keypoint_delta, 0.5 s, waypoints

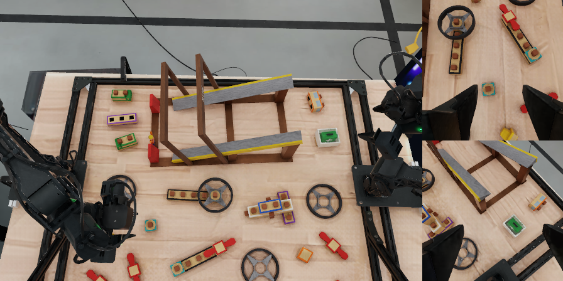R 380 726 360, -49 80 34, 58 0 82, 80. L -187 844 144, 55 84 1, -3 3 -100, 46. Camera 1029, 1 92 40, 100 -1 0

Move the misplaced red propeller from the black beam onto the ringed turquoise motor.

R500500500500500500500500500 L623638388546470583489471562
